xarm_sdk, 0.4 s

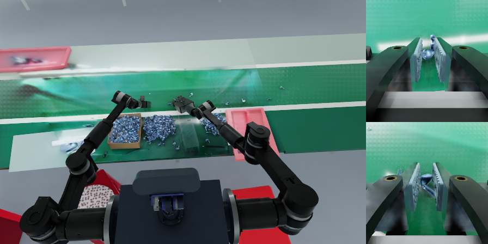R 796 -25 26, 77 32 -55, 39 -92 0, 15. L 776 172 19, 61 -6 -79, -10 -99 -1, 15. Camera -136 -35 1152, 56 -2 -83, -6 -100 -1
right.set_servo_cartesian([796.3, -25.1, 26.1, 179.6, -56.3, 23.3])
right.set_gripper_position(150)
left.set_servo_cartesian([776.3, 172.1, 18.6, -179.5, -37.9, -6.1])
left.set_gripper_position(147)

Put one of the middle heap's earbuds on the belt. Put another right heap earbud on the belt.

right.set_servo_cartesian([788.5, -27.4, 34.3, 179.6, -56.0, 23.2])
right.set_gripper_position(302)
left.set_servo_cartesian([769.3, 173.1, 28.6, -179.6, -37.5, -6.1])
left.set_gripper_position(303)
